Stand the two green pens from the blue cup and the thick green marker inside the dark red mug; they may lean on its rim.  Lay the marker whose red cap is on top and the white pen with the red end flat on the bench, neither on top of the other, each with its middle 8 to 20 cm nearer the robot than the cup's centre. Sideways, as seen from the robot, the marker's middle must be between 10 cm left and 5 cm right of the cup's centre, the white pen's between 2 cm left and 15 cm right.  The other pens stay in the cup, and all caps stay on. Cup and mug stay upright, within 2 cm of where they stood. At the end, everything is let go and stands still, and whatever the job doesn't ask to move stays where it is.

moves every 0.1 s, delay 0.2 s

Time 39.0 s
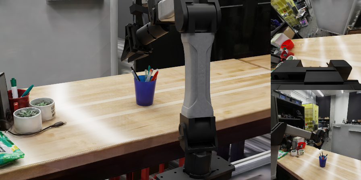C520 R495584550434552554573528563029

R532501510500494499500
R534500513500494499500
R530501509500495499500
R528502507500496499500
R522503504499495499500
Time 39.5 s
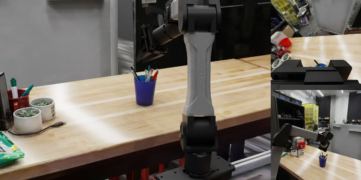C520 R507586556433553552571527565029

R519502505499496500500
R518502505500496500500
R517502503
R515500503
R512499503
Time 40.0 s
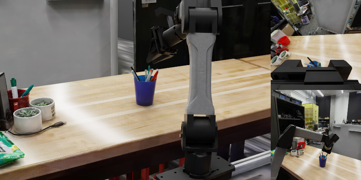C520 R514588558431553549569526568029

R512498503
R512499503
R513499504
R511499503
R508498502
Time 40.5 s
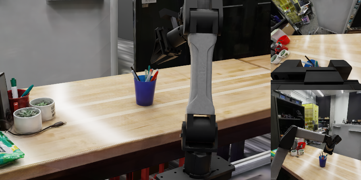C520 R517588559431553549568526568029

R506498500
R505497500
R505497501
R505497501
R504497501
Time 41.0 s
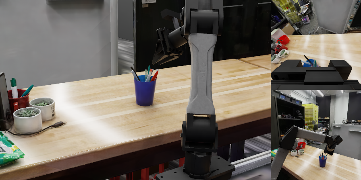C520 R518589559430553548568526569029

R503499500
hold
hold
hold
hold
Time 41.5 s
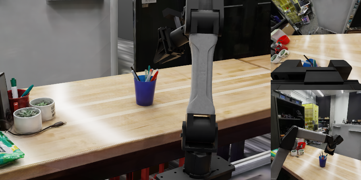C520 R519588560430553548568527568029

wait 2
R493505503499498500500
R488510506498496500500
R488511505498496500500
R486513502497496500500
R483511499497496500500
